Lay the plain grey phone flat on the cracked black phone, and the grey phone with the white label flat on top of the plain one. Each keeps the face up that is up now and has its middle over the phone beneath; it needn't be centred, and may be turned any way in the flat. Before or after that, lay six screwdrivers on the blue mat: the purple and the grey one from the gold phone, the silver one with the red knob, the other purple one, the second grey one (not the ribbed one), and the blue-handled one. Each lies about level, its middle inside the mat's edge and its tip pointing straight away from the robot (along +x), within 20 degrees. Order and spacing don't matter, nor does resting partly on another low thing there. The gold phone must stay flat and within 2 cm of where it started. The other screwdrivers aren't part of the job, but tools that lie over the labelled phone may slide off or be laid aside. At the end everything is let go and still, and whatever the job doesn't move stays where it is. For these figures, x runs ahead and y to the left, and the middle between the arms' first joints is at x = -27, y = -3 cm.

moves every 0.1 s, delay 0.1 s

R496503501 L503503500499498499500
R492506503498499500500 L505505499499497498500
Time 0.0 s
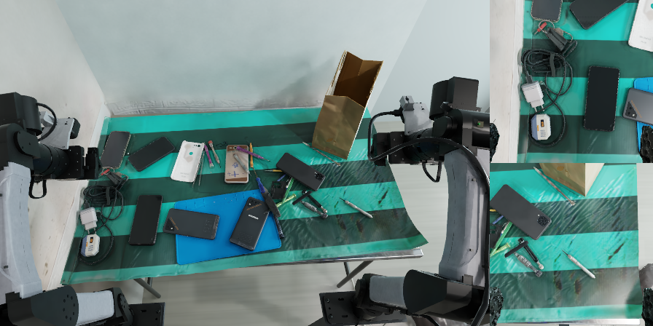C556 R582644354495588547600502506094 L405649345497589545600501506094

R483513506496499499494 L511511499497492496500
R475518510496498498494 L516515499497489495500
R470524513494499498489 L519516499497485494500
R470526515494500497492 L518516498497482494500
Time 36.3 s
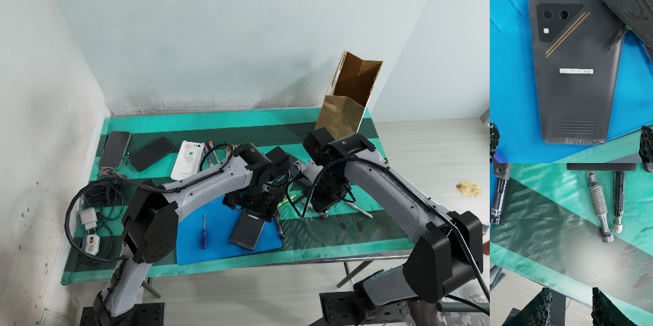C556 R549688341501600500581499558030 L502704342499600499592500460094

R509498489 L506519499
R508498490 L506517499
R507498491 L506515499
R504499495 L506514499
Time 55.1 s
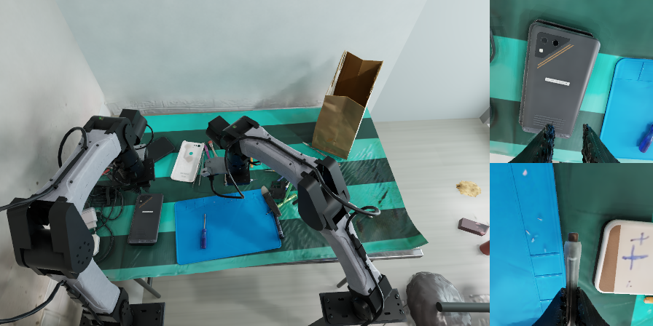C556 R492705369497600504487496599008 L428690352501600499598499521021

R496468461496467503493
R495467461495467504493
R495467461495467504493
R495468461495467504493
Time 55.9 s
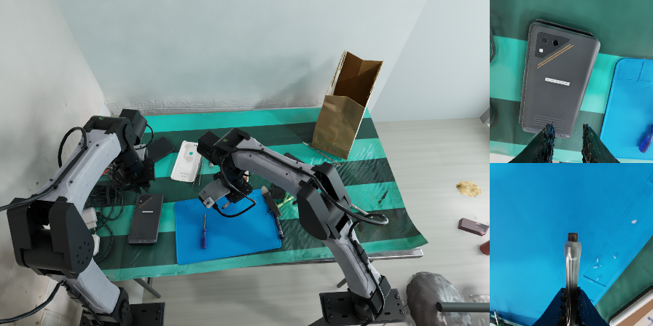C556 R489705354500600496435503576008 L428690352501600499598499521021

R497472460493467506493
R498474458493467506493
R498476459493467506493
R497478460493467507493
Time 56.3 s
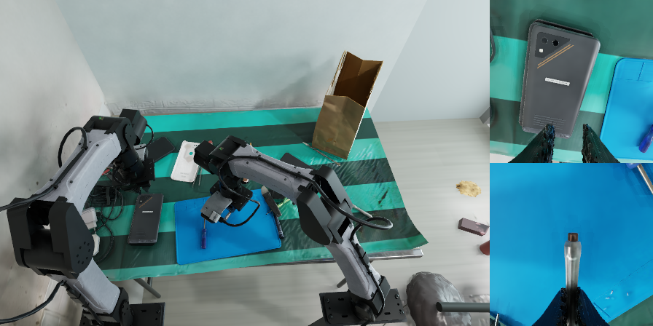C556 R489706345502600490414506551008 L428690352501600499598499521021

R496483462493468508493
R495487464493469509493
R492492470494473510493
R490494477496478511493
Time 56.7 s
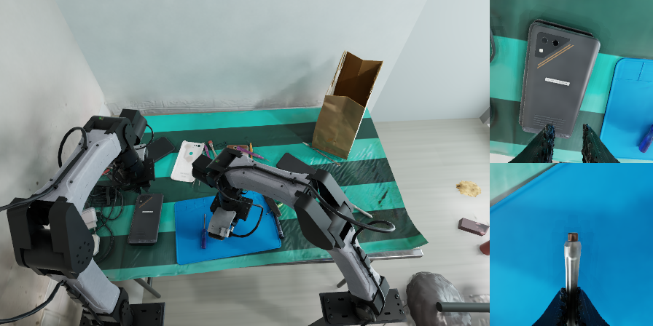C556 R490710337506599485404510528008 L428690352501600499598499521021

R489490483497484511493
R489488487498489510493
R488485490499492510493
R489486490499494509493
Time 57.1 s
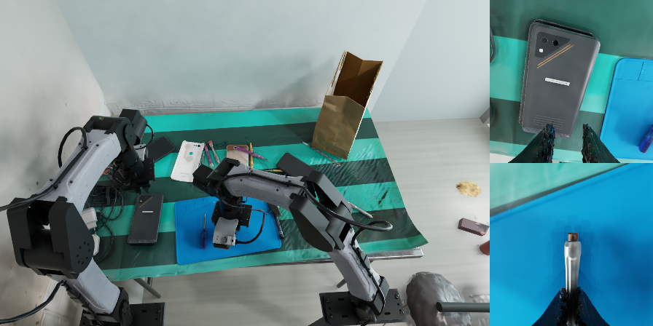C556 R490715334506598483401508515008 L428690352501600499598499521021

R490483490498495508493
R490483490498496508493
R490486490498496507493
R490489490498497507493
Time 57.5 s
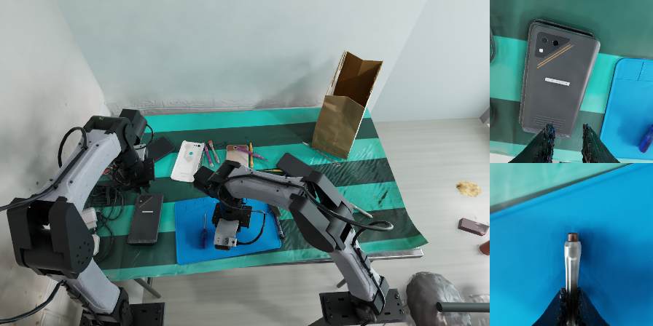C556 R490716334504599484401507513008 L428690352501600499598499521021

R490491491498497506493
R490494490497497506493
R490494490497497506493
R490493490497497506493
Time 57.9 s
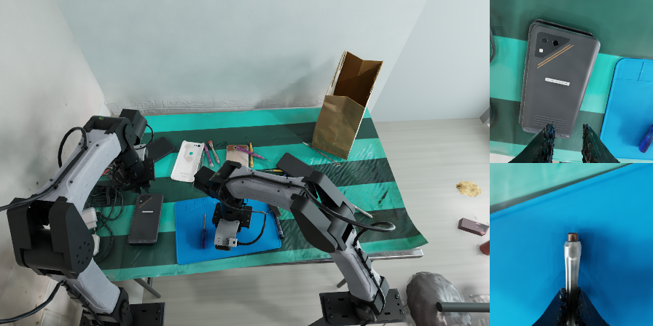C556 R490716334504599484401506513008 L428690352501600499598499521021

R490493490497497506493
R490493490497497505493
R490493490497497505493
R490493490497497505493
R490493490497497505493
R490493490497497505493
R490493491497497505493
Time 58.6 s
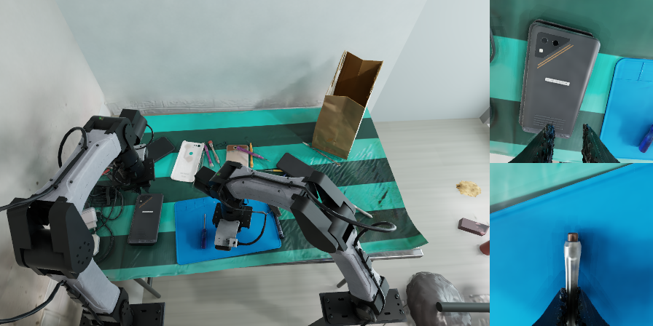C556 R490716334503599484401505513008 L428690352501600499598499521021

R491494491497497505493
R491494491497498505493
R491494491497498505493
R491494491497499504493
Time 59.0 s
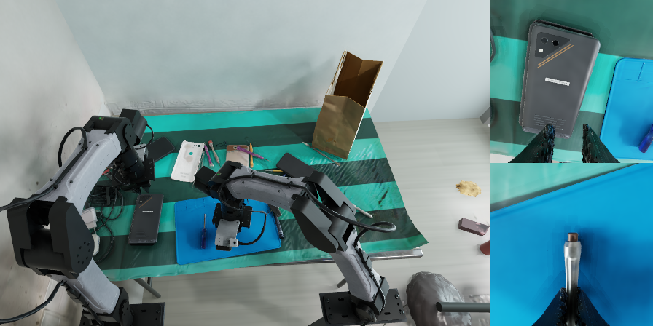C556 R490716334503599484401505511008 L428690352501600499598499521021

R491494491497499504493
R491494491497499504493
R493494493498499503493
R503494500
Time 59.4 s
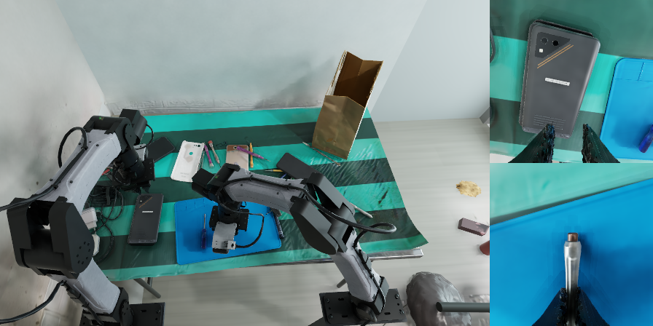C556 R487716331498598481400500509008 L428690352501600499598499521021

R508495507501502498493
R509495508501502498493
R508495506501502498493
R507495506501501498493
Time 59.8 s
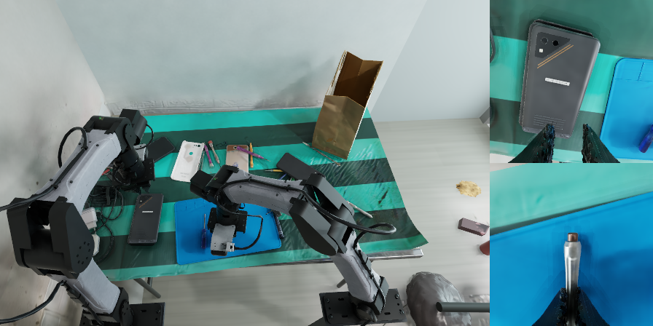C556 R486716330497598480400499509008 L428690352501600499598499521021

R506495503
R505495501
R504495501
R502496502
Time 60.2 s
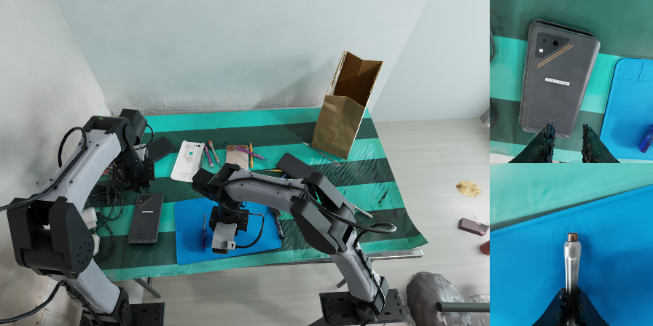C556 R487716331498598480401500510008 L428690352501600499598499521021

R501496502
R500498502
R499498502
R498498502
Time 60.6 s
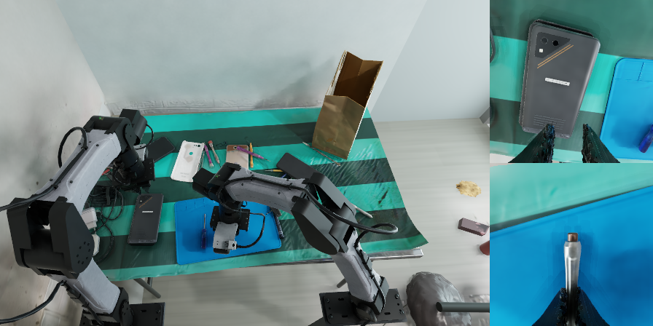C556 R488715331500598480400502510008 L428690352501600499598499521021

R498499501
R498499501
hold
R499500500500500500523
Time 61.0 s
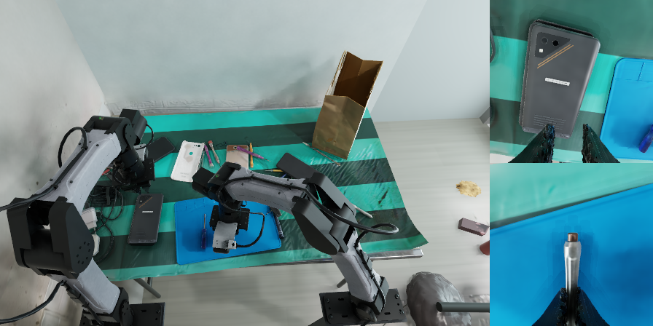C556 R488715331499598481400501510008 L428690352501600499598499521021

R500500500500500500523
R500495500500500500517 L504501504
R500489500 L507502508
R500477500 L516504517502499501500
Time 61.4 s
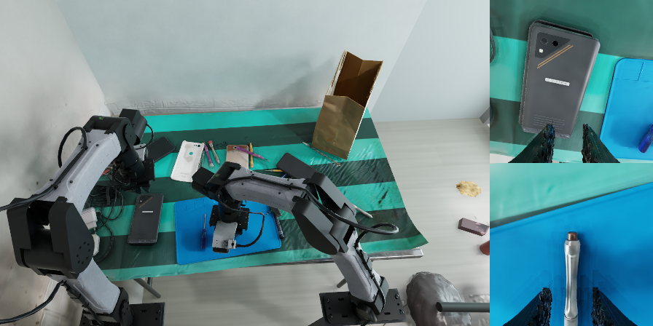C556 R487714331499598481400501509030 L429689353501600500598499521021

R501467499 L523509523502498501500
R507468499500503499500 L529514529502497501500
R513474499499505497500 L529516533503496501500
R517484498499507495500 L526514533503495501500
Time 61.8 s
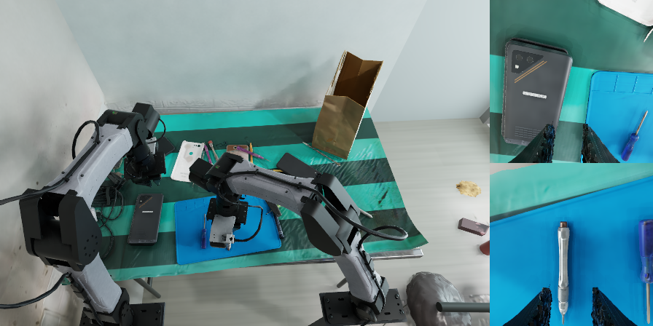C556 R486705332496598483400498510030 L436690359502600503598498520021

R521491501499511495500 L526514534504495501500
R524494502499515495500 L527514535504495502500
R529495502499518495500 L529515536504495502500
R524500499499514494500 L519514526503496503500
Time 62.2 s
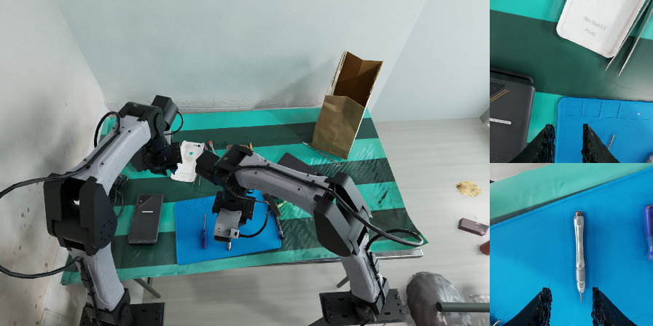C556 R491699334496599484402499518030 L445692370503600508597496522021

R524505499498514494500 L518515525503496503500
R525507499498516493500 L519515527503495503500
R530508500498518493500 L525516535504495503500
R523506501499515495500 L518516524501496504500
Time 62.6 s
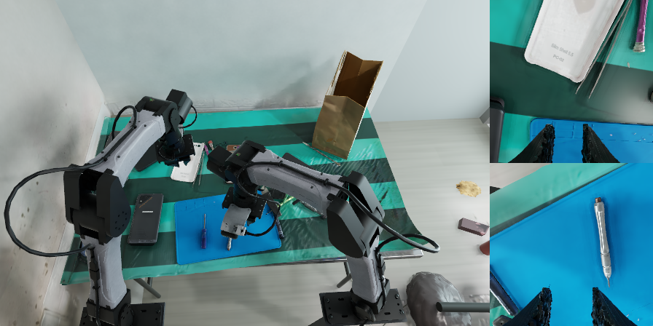C556 R498697335498599484405503531030 L453693379503599513597494524021

R523506502500516496500 L518519523501496504500
R525508502500518495500 L518519524502496504500
R527509503500519495500 L519519526502496504500
R531509507501522496500 L521524523501496504500
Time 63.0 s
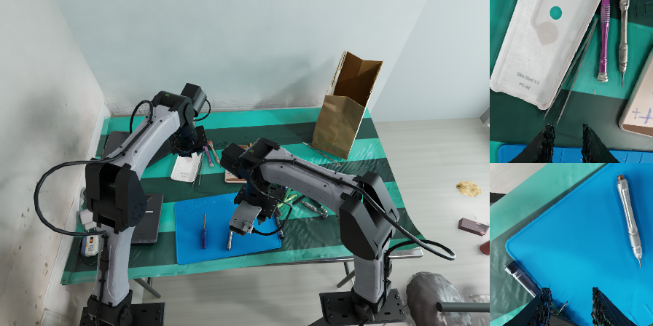C556 R507696336499599484411506545030 L460695389503598519596492526021

R534509508502525496500 L519527522501496504500
R537509510503527496500 L513527515500496505500
R536509512504528496500 L507526510499496505500
R536510513504528496500 L502525505498497505500
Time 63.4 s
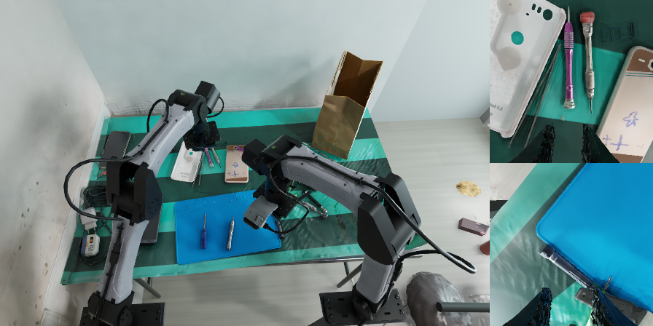C556 R519696338500599485424510564030 L468698397504597523596490527021

R536511512504529496500 L501523505498497505500
R536511513504529497500 L499523503498498505500
R536510513504529497500 L499523502498498505500
R536510514504528497500 L498524500497498505500
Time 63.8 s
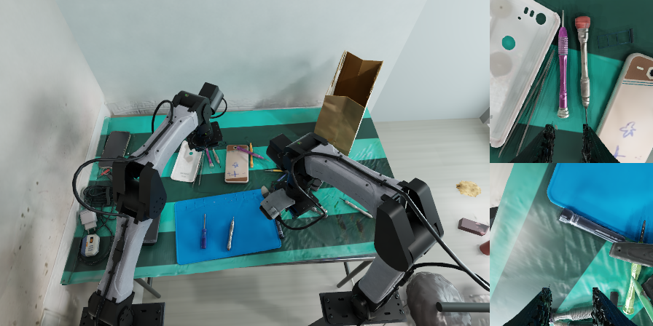C556 R532696341500599487445511583030 L469701398503597523596491528021

R537510513504528497500 L498525499496498505500
R537511513504528497500 L497526499496499505500
R538511513504528497500 L497525499497499505500
R537510513504528497500 L498521500498499504500
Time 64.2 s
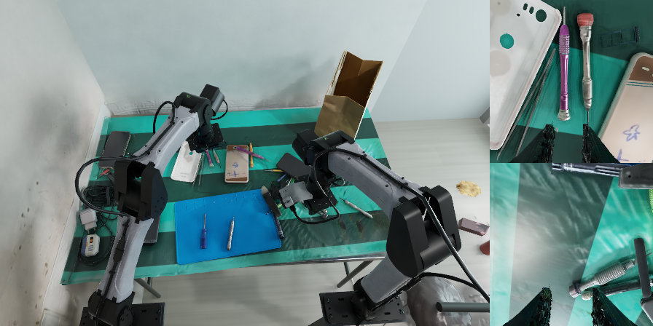C556 R546696344500599490471510595030 L469703398502598522595492529021

R537511513504528497500 L497522499497499504500
R537511513504528497500 L497522499497499504500
R538511513504528497500 L497523499497499504500
R538511514504528498500 L497524499497499504500
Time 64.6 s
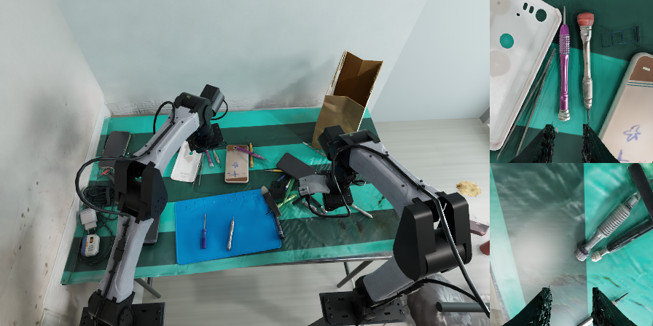C556 R558696347500600492499508600030 L469703398502598522595492529021

R539511514504528498500 L497524499497499504500
R539511514504527498500 L497524499497499504500
R539512513504527498500 L497524499497499504500
R537515513504526498500 L497524498497499504500
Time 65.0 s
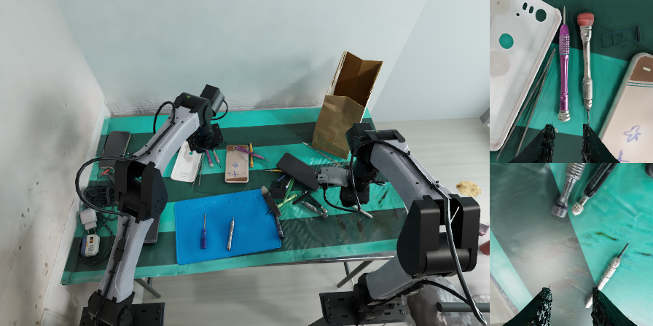C556 R572696350499600494527506596030 L469703398502598522595492529021

R533516513504524498500 L498522499497499504500
R523517512503518498500 L498516499498499503500
R518520511502515499500 L500507500
R515523510501512499500
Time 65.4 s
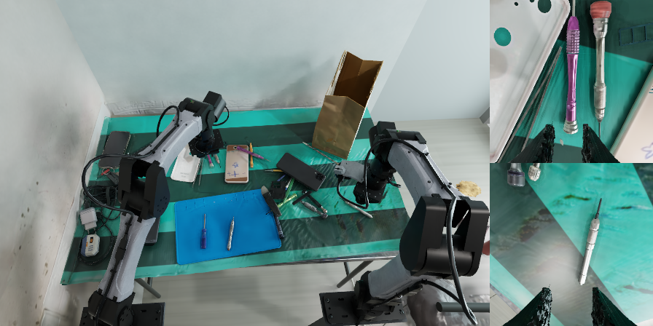C556 R582696352499600498548502588030 L468710397499598518595496530021

R514525509500511499500 L501496501
R510528508499508499500 L500497500
R506528507499506499500 L500497500
R504528506499505499500 L500497500
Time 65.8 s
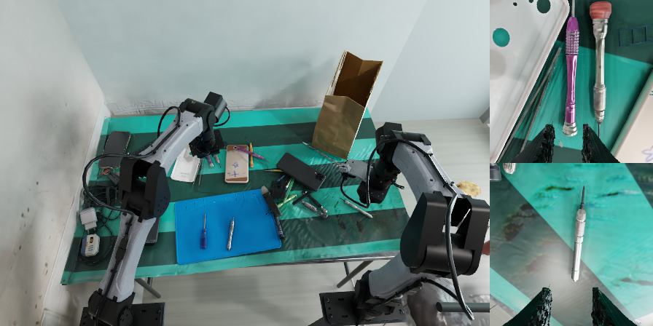C556 R585698353500600499554501584030 L468710398498598518595496530021

R503527506500504500500 L500497500
R503527506500503500500 L500497500
R503525506499503500500 L500497500
R502524506 L500497500
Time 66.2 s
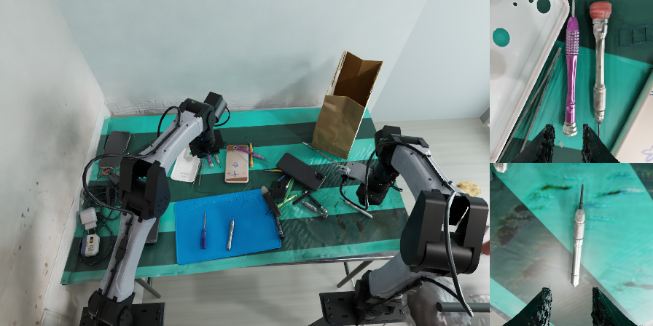C556 R586701353500600499556501583030 L468710398498598518595496530021

R502524506 L500497500
R502522505 L500497500
R502521504 L500497501
R501519504 L500497501
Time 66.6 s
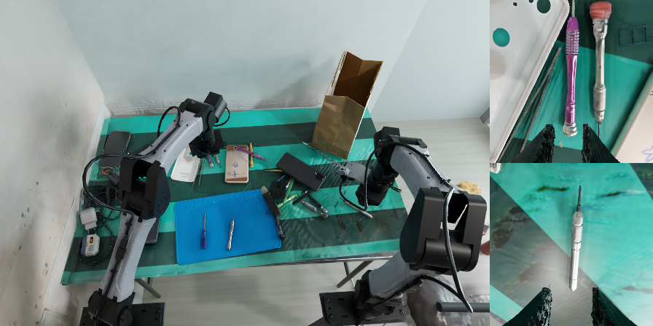C556 R586702354500600499556501583030 L468710398498598518595496530021

R501519503 L500497501
R501519503 L500497501
R501519503 L500497501
R501515503 L500498501
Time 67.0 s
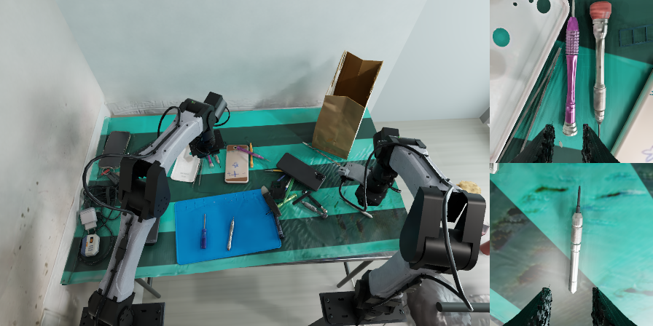C556 R586704354500600498556502583030 L468710398498598518595496530021

R501508504 L500498501
R501503504 L500498501
R500501502 L500498500
L500498500
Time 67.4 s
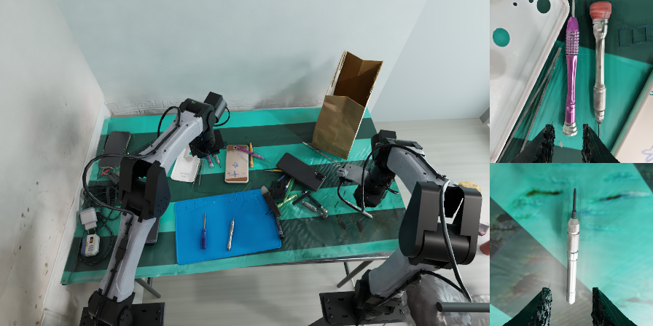C556 R586707355500600499558501582030 L468710398498598518595496530021

L500498501
L500498500
R500502498 L501500500
R500504498 L501502500
R501509499500501500500 L501507501
R501513499 L502513501
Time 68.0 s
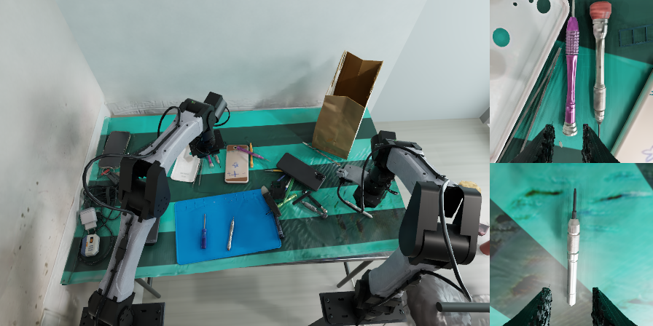C556 R586708354500600498558502582030 L468710398498598519595496530021

R502517500 L502519500
R502517502 L501523498
R502513504501502499500 L501520498
R502510505 L502516500
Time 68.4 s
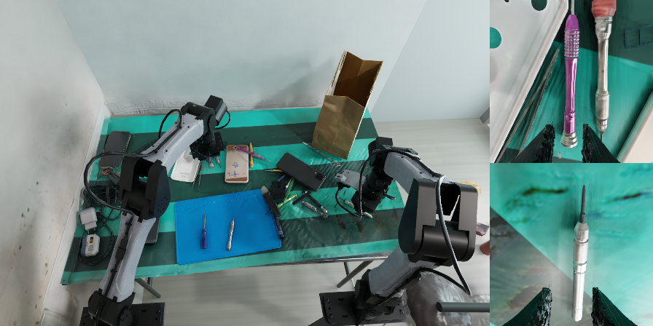C556 R586713353500600497558503581030 L468714398498598518595496530021

R502508504 L502513501
R502508503 L502513500
R501508502 L501514498
R501508502 L501513498
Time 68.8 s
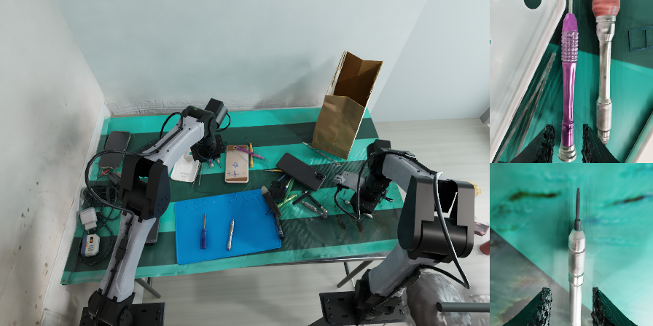C556 R586717354500600497559502580030 L468717398499598519595496530021

R501507502 L501513498
R501506502 L500511498
R501503502 L500510497
R501502502 L500509497
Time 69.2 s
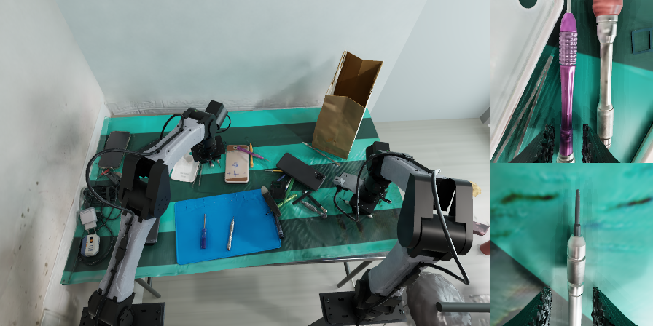C556 R586718354500600497560502580030 L469719398499598520595495530021

R501502502 L500508497
R501502501 L500507497
R501502501 L500507496
R501502501 L500506497
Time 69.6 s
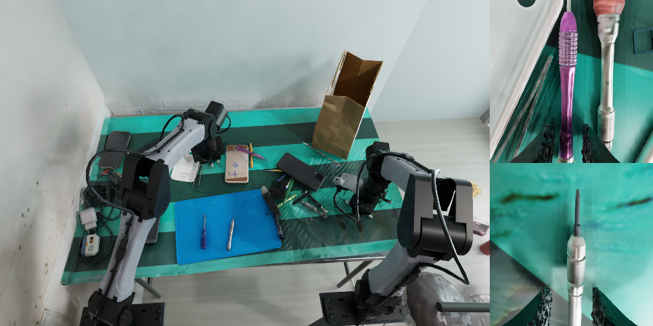C556 R586718354500600497560502580030 L469719398499598520595495530021

R501502501 L500505497
R501502501 L500505497
R501502501 L500505497
R501502501 L500505497
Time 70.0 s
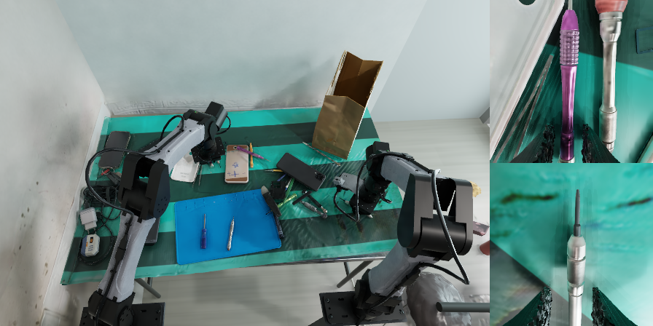C556 R586718354500600497560502580030 L468719398499598520595495530021

R501502501 L500504498
R501502501 L500504498
R501502501 L500504498
R501502501 L500504498
R501502501 L500504498
R501502501 L500504498
R501502501 L500504498
R501502501 L500503499
R501502501 L500503499
R501502501 L500503499
R501502501 L501503499
R501502501 L501503499
R501502501 L500503499
R501502501 L500503499
R501502501 L500503499
R501502501 L500503499
R501502501501499500471 L500503499500500500479
R501502501501499500471 L500503499500500500479
